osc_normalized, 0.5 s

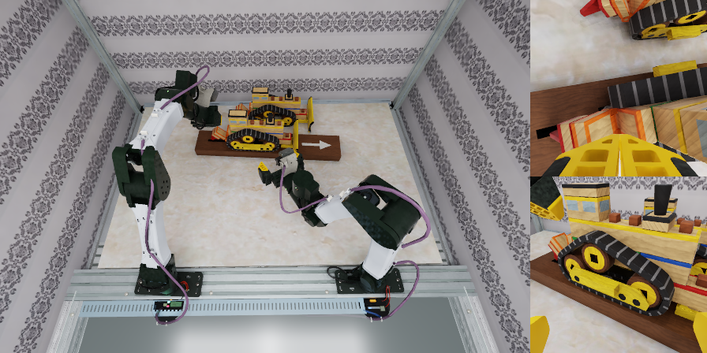R 369 -29 131, 89 45 -10, 45 -89 0, 93. L 521 176 152, 39 -43 -82, -26 -90 35, 0. Camera -102 2 848, 49 1 -87, -1 -100 -1

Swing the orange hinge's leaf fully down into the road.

[0.000, 0.000, 0.000, 0.000, 0.000, 0.000, -1.00, 0.000, 0.004, -0.010, -0.005, 0.002, 0.001, 1.00]
